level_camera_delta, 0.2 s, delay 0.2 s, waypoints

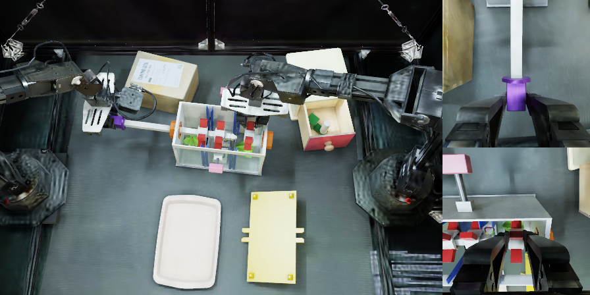R 77 935 439, -1 100 1, 99 1 -14, 18. L -266 956 457, 19 98 -1, -13 1 -99, 24. Camera 1066, 0 93 37, 100 0 0

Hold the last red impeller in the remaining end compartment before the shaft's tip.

R498503497499499499482 L499501500500500500476
